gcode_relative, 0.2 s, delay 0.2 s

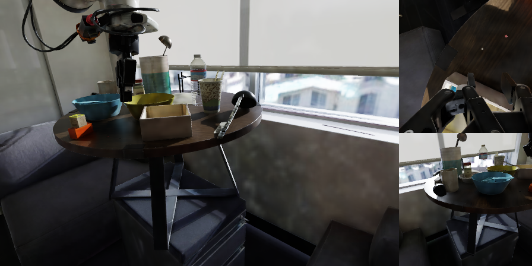R 434 -103 107, -25 -10 -96, 40 90 -20, 38. Camera 64 -607 227, 76 54 -36, 57 -82 -5

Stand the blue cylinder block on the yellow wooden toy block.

G91 G1 X7.3 Y-12.7 Z-2.6 A-1.2 B1.8 C-3.9 S38.0
